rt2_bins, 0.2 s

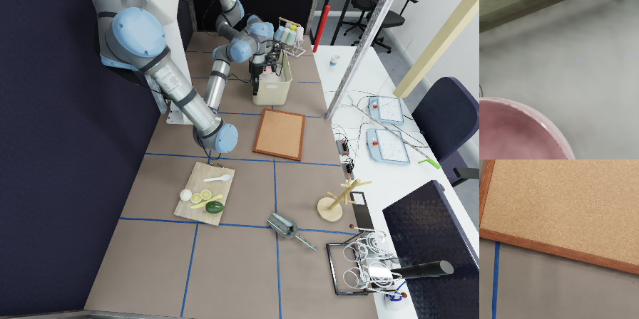R 453 -147 315, 0 -1 -100, 5 -100 1, 74. L 523 253 189, 5 25 -97, -21 -94 -26, 5. Camera 425 -1094 1037, -3 56 -83, 100 6 0

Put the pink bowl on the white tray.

0 128 128 128 128 128 128 39 128 128 125 128 128 128 255
